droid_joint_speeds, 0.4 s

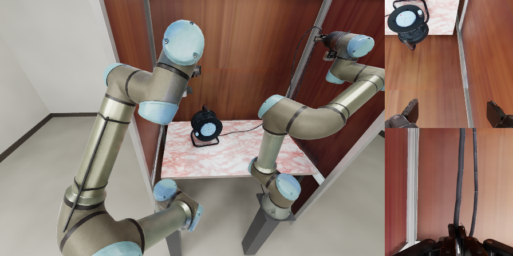R joints 31 -98 83 -163 -38 -2, 543 -549 794, 99 -13 -3, 13 99 -2, 7. L joints -130 -45 -84 -91 129 -22, 150 223 730, 86 11 -49, -8 99 8, 88. Camera -443 189 941, 79 -3 -61, -4 -100 0

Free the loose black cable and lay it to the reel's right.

[-0.06, -0.25, 0.41, 1.00, 0.31, -1.22, 1.00, 0.00, 0.00, 0.00, 0.00, 0.00, 0.00, 0.00]
